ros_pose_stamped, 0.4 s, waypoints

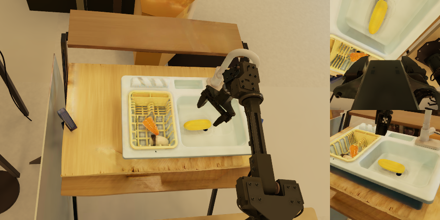R 308 1 165, -16 20 -97, -82 -57 2, 56. Camera -8 249 770, 46 -19 -87, -6 -98 18
pose: {position: {x: 0.3083, y: 0.0008, z: 0.1655}, orientation: {x: -0.878, y: 0.460, z: 0.119, w: 0.054}}
gripper: {position: 0.0560}

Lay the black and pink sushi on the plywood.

pose: {position: {x: 0.3023, y: 0.0250, z: 0.1536}, orientation: {x: -0.837, y: 0.527, z: 0.149, w: 0.008}}
gripper: {position: 0.0363}
